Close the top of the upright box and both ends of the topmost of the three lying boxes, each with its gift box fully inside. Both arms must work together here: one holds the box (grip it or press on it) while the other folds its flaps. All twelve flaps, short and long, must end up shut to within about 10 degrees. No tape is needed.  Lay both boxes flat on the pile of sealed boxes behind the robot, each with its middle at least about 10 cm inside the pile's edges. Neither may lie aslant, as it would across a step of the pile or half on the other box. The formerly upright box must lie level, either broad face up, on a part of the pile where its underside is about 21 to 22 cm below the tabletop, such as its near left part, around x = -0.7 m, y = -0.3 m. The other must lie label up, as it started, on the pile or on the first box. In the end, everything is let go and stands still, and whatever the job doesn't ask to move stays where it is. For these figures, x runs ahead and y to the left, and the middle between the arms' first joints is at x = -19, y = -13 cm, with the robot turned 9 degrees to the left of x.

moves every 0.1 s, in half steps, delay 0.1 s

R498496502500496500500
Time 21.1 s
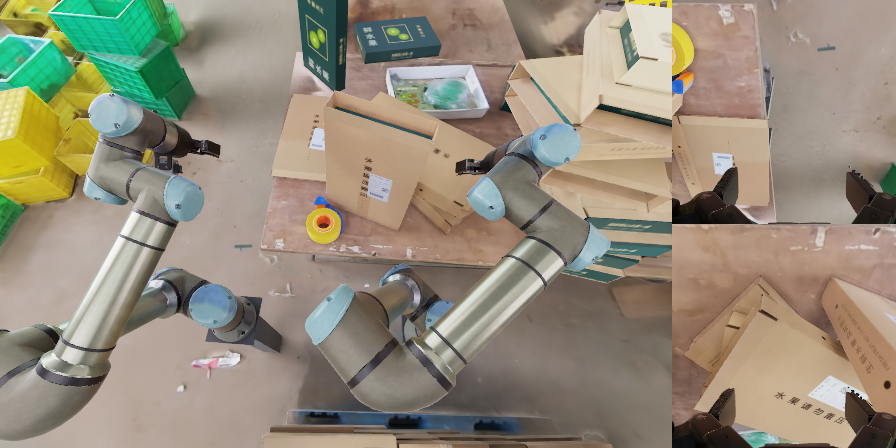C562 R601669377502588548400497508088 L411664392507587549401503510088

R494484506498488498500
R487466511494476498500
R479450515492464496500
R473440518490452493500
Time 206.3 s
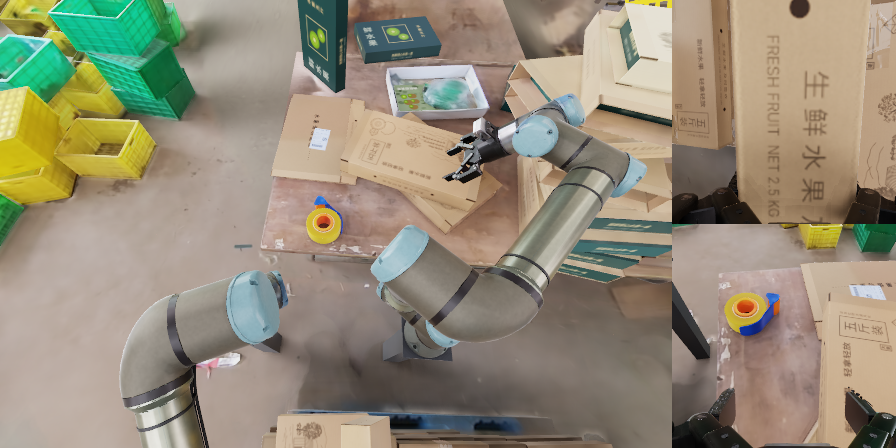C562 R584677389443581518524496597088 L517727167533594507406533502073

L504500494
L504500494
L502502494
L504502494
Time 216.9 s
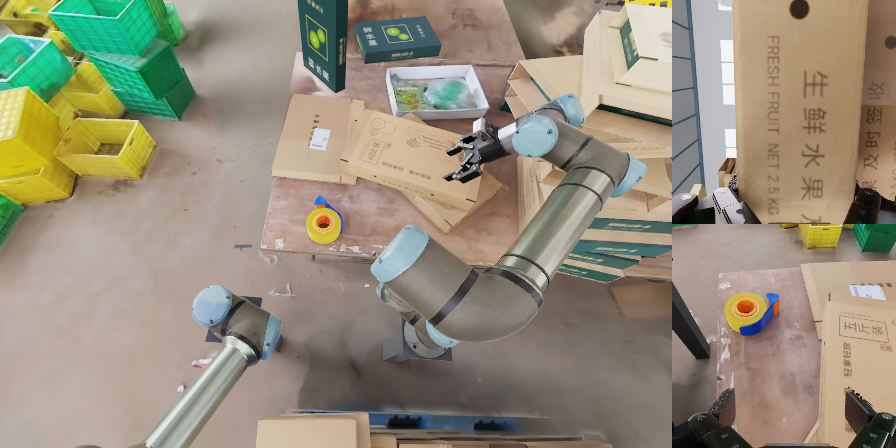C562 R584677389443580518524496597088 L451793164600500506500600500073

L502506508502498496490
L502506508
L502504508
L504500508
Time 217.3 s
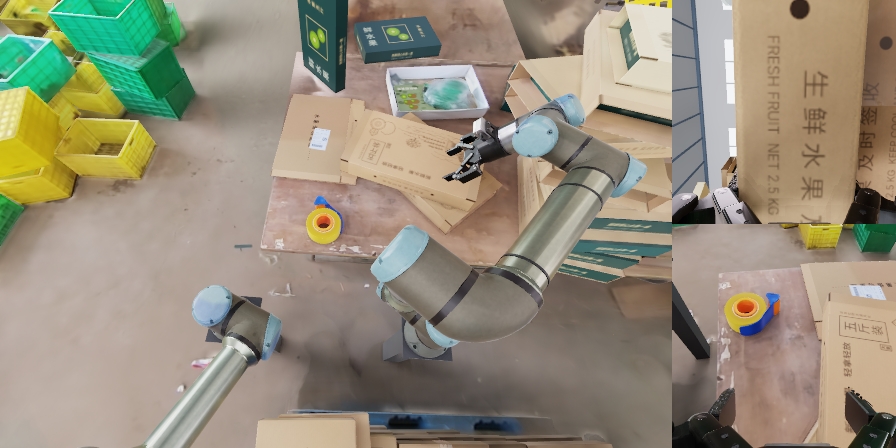C562 R584677389443580518524496597088 L451794164600498506502600500073

L504500508
L504500508
L502500506
hold
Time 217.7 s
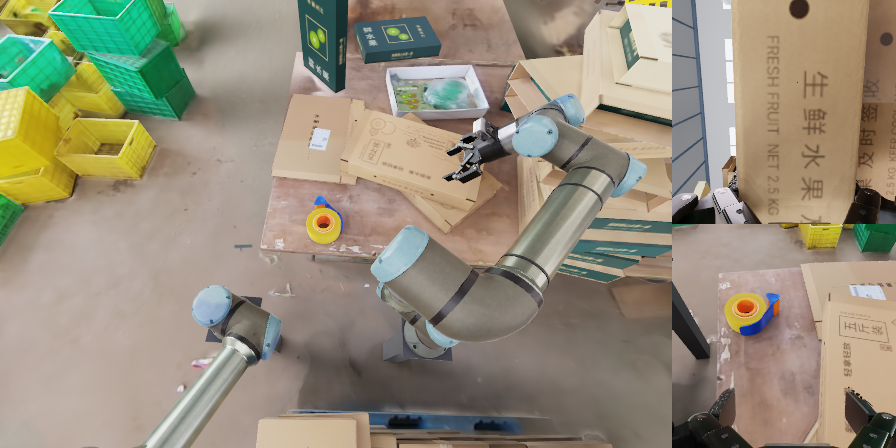C562 R584677389443580518524496597088 L451794165600498507502600500073

hold
hold
hold
L500500500500500500515
L500500500500500500515
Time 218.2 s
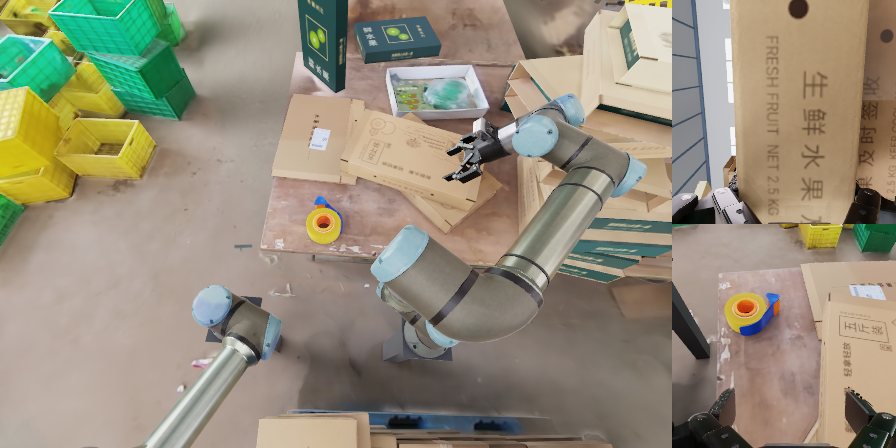C562 R584677389443580518524496597088 L451794165600498507502600501073

L500500500500500500515
L500500498500500500509
hold
hold
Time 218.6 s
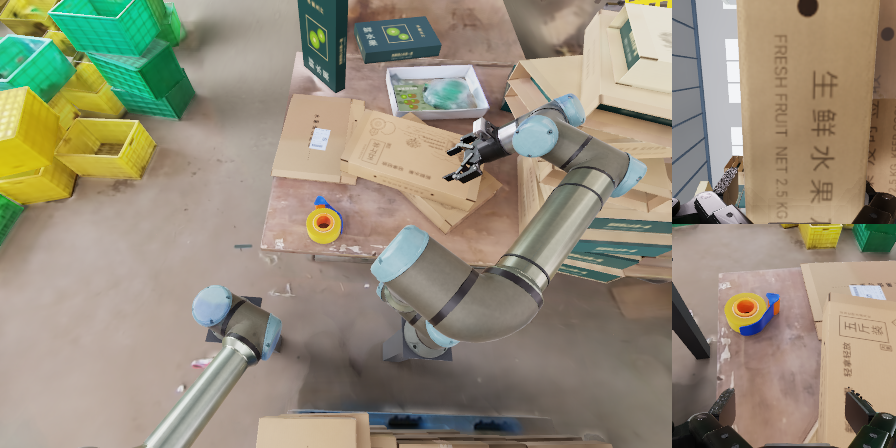C562 R584677389443580518524496597088 L451794165600497507502600501088

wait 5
L488500499
L476500499
L466500500
L466500500
L466502498
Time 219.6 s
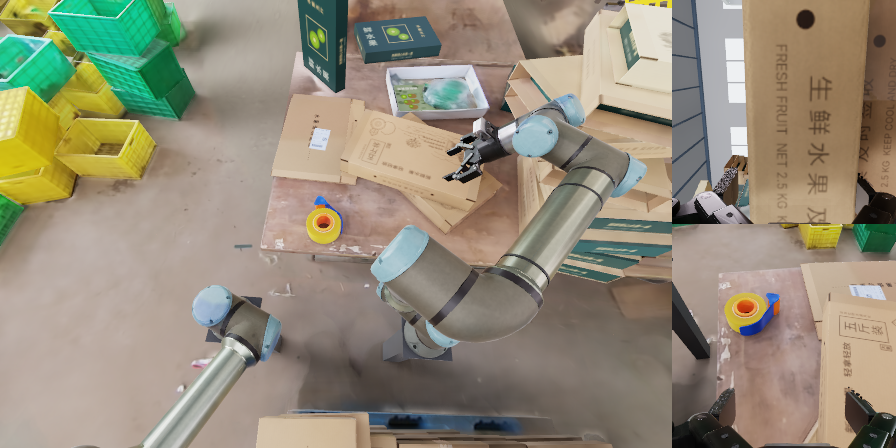C562 R584677389443580518524496597088 L447794165600498507502600501088

L466502498
L466500498
L466500500
L474500498
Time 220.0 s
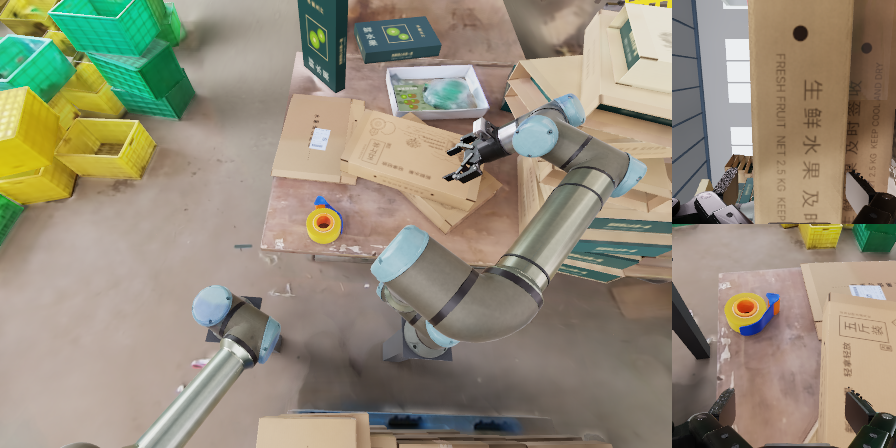C562 R584677389443580518524496597088 L442795164600498507502600501088

L456470499
L436440496
L416418495
L416418493
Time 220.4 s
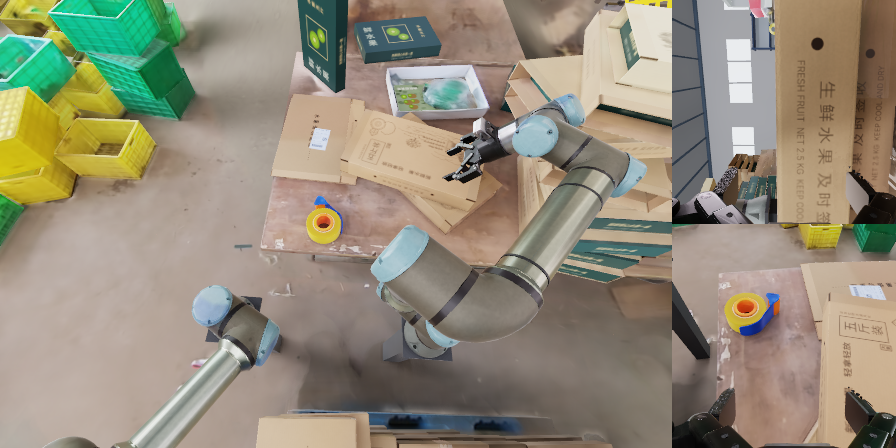C562 R584677389443580518524496597088 L433789164600497507503600501088

L446446497
L476476499
hold
hold
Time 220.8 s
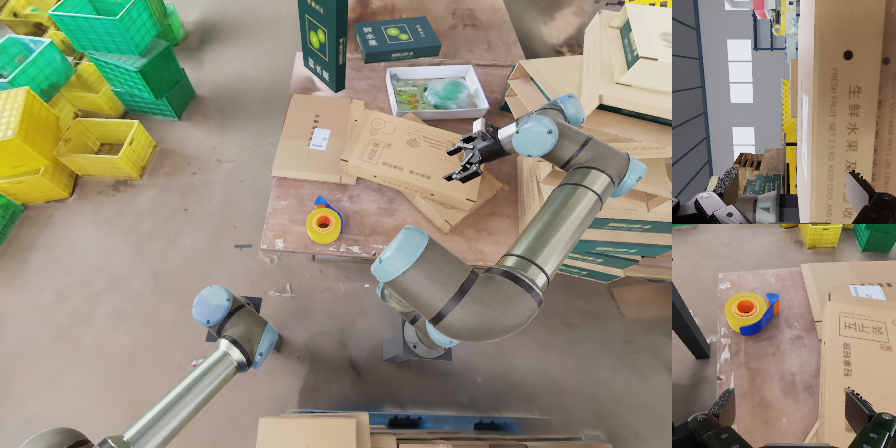C562 R584677389443580518524496597088 L424780163600497507503600501088

hold
hold
hold
hold
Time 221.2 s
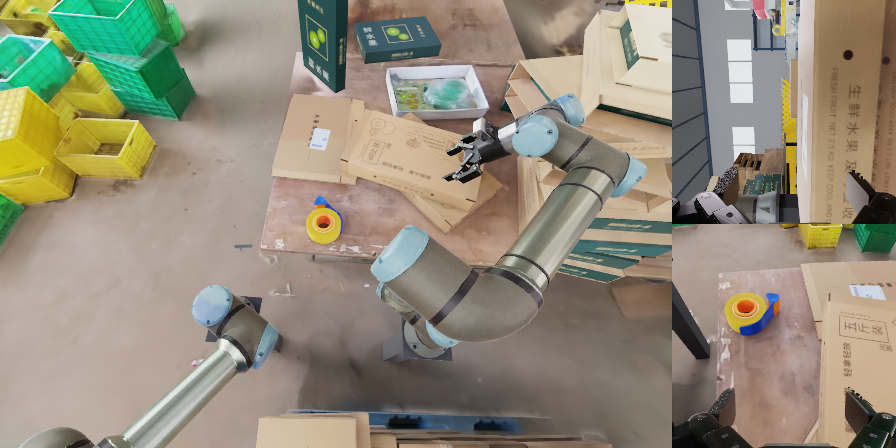C562 R584677389443580518524496597088 L424780163600497507503600501088

hold
hold
hold
hold
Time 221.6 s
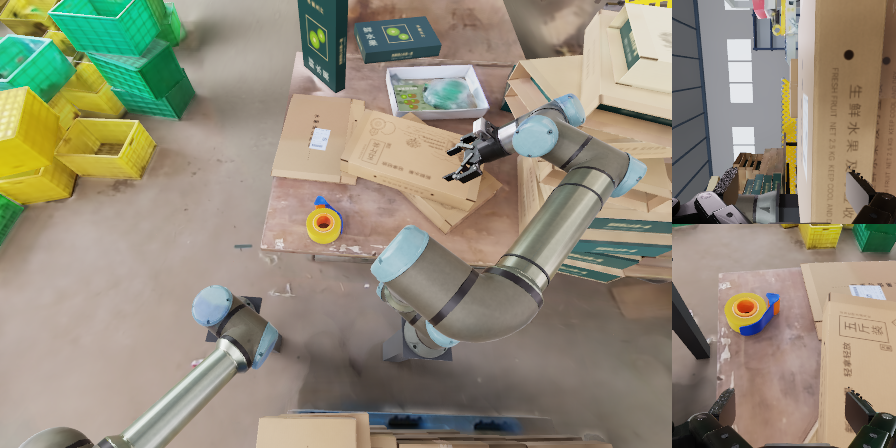C562 R584677389443581518524496597088 L424780164600497507502600501088

hold
hold
hold
hold
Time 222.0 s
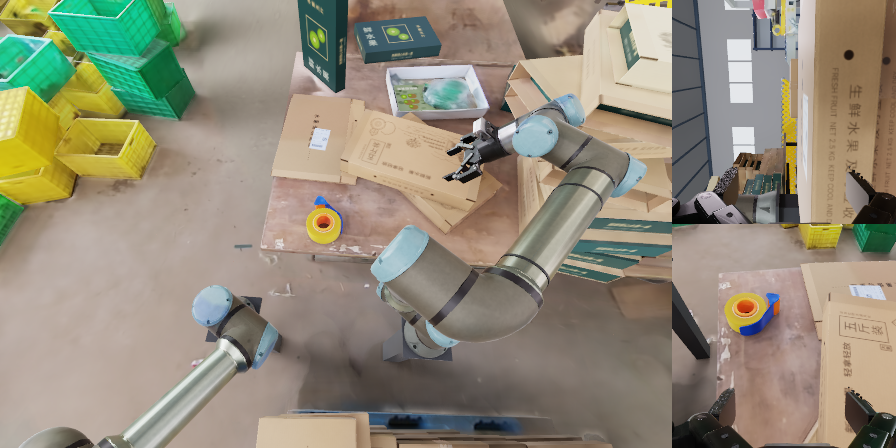C562 R584677389443581518524496597088 L424780164600497507502600501088

done
